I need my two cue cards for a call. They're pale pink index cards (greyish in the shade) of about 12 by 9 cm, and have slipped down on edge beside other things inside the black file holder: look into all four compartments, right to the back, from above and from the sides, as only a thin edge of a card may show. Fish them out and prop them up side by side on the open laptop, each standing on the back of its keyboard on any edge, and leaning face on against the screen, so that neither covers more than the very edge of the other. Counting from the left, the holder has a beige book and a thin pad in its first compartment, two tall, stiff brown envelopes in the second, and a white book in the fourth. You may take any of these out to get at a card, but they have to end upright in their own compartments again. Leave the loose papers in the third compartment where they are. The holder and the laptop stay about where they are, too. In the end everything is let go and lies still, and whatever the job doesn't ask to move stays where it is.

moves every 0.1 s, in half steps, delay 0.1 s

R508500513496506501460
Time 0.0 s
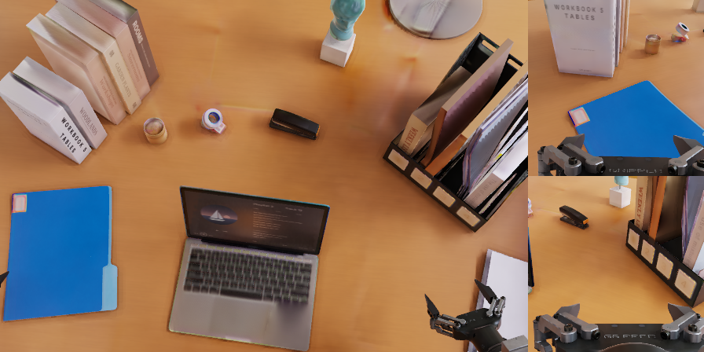C568 R587789307478557579596498528102e551761178 L358793321538560570589497455102e371760190

R518498526494512501460
R527492551488520500460
R537492568484528498460
R536486578486530498460e671322484
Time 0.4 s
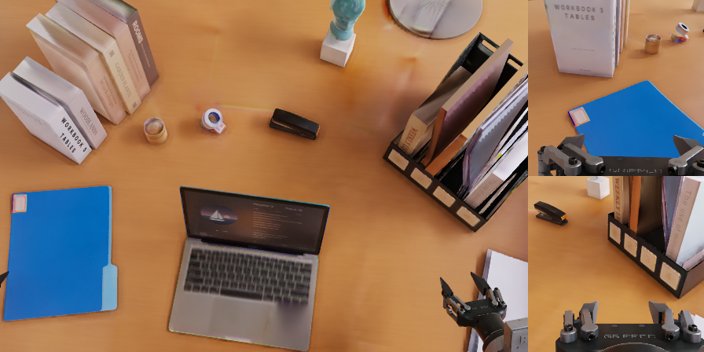C568 R593788314488562578599501515054e558759181 L358793321538560570589497455102e371760190

R539514564476534499464e685282510
R538530562476542501479e650334553
R539536564478550501491e614400584
R534542562484554500500e581458596
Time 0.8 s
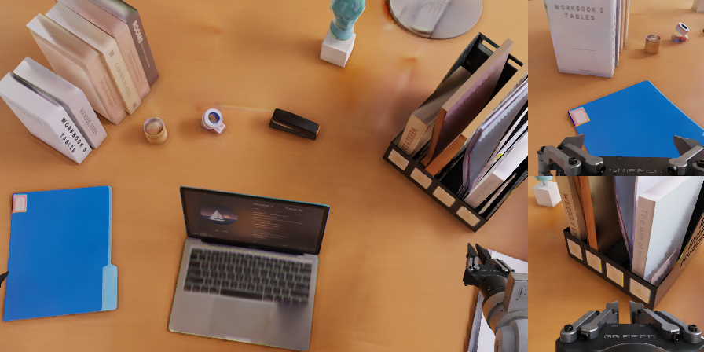C568 R602787328507568573599502489012e584733184 L358793321538560570589497455102e371760190

R532538560490558499500e569478608
R527534555494554499500e565468614
R529530549496550499500e562446623
R523524537498538498500
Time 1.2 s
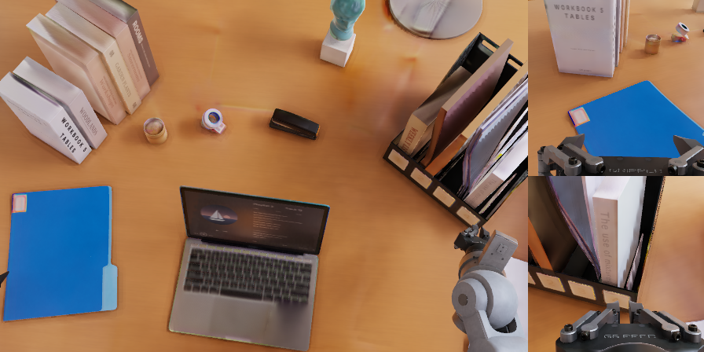C568 R609793340534572561587502450011e597725204 L358793321538560570589497455102e371760190

R522516527498528498500
R516510518498518498500
R510504515500510498500
R503504508
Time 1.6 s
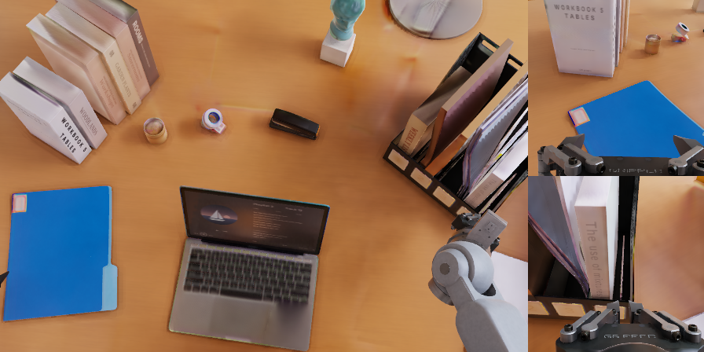C568 R612796345545572553576500435011e603721219 L358793321538560570589497455102e371760190

hold
hold
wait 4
R509516509
R519530520
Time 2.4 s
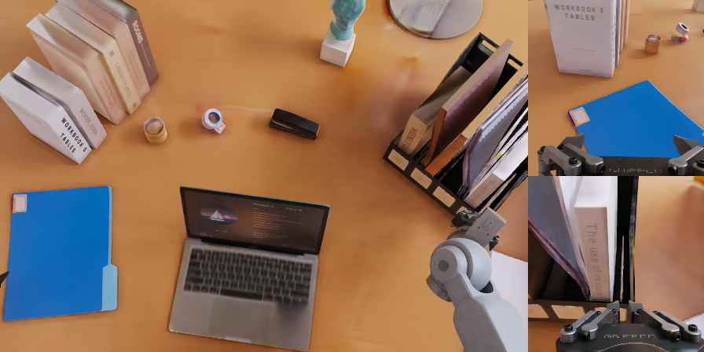C568 R613797346546572552575500434011e602725220 L358793321538560570589497455102e371760190

R519536522
R517528520
R514522516
R509512509
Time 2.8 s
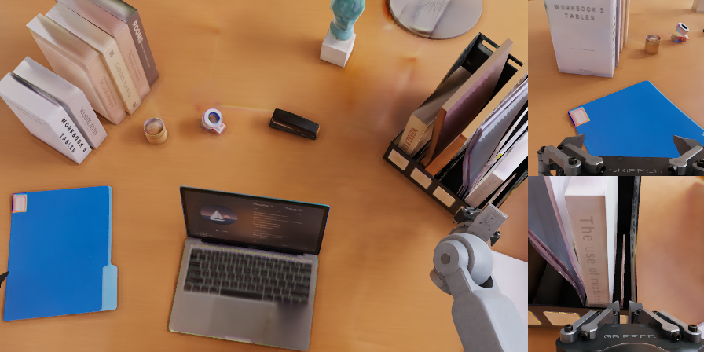C568 R616803350546572552575500434011e600732222 L358793321538560570589497455102e371760190

R507510507
R505510509
R505512507
R505510507
